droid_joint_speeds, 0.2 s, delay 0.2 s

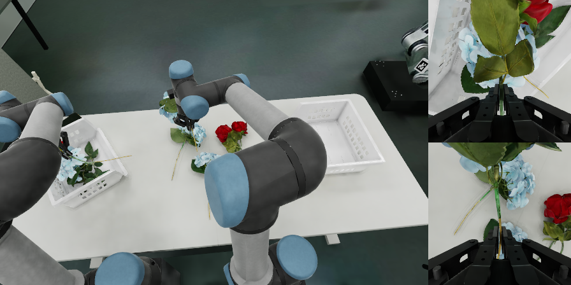R joints -164 -74 95 -111 -90 -5, 524 39 201, 0 0 -100, 36 -93 0, 4. L joints -156 -70 93 -97 -102 -36, 457 540 169, -16 -30 -94, 87 -49 0, 6. Camera -99 -19 976, 57 -4 -82, -9 -100 -2

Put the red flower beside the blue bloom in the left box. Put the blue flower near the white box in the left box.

[0.00, 0.00, 0.00, 0.00, 0.00, 0.00, 1.00, 0.00, -0.01, 0.01, -0.01, 0.00, 0.00, 1.00]
